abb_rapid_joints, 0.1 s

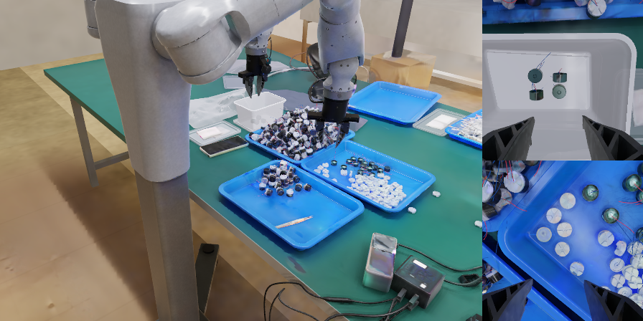R joints 28 -71 -70 -87 115 39 15, 441 -188 113, 0 0 -100, 71 -71 0, 38. L joints 3 -56 17 -58 -16 23 -72, 518 238 122, -1 0 -100, -100 -1 1, 37. Camera -391 -798 651, 55 66 -51, 77 -63 0
T_ROB_R: MoveAbsJ [27.7,-71.3,-70.4,-86.6,115.0,38.6,15.2], vmax, fine, tool0;
T_ROB_R: g_MoveTo 37.8;
T_ROB_L: MoveAbsJ [2.7,-56.3,17.0,-58.3,-15.7,22.8,-71.9], vmax, fine, tool0;
T_ROB_L: g_MoveTo 37.0;

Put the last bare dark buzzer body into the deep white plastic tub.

Stop;
